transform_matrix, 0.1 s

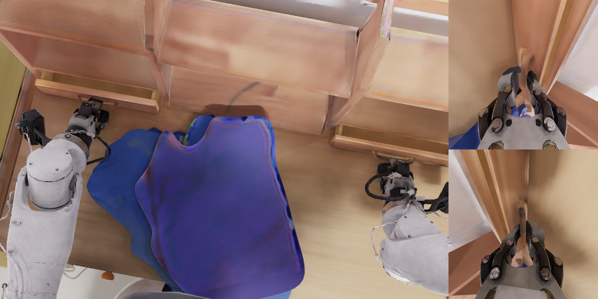R 474 -329 31, 75 0 -66, -66 1 -75, 11. L 483 308 34, 75 -1 -66, 66 -1 75, 11. Camera 215 -17 1165, 19 4 -98, 18 -98 0
right matrix: -0.006 -0.664 0.748 0.474 -1.000 0.006 -0.003 -0.329 -0.003 -0.748 -0.664 0.031; gripper: 0.011
left matrix: 0.011 0.659 0.752 0.483 1.000 -0.010 -0.006 0.308 0.003 0.752 -0.659 0.034; gripper: 0.011

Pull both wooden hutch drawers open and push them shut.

right matrix: -0.009 -0.662 0.750 0.451 -1.000 0.005 -0.007 -0.329 0.002 -0.750 -0.662 0.032; gripper: 0.000
left matrix: 0.011 0.662 0.749 0.457 1.000 -0.008 -0.007 0.309 0.001 0.749 -0.662 0.032; gripper: 0.000
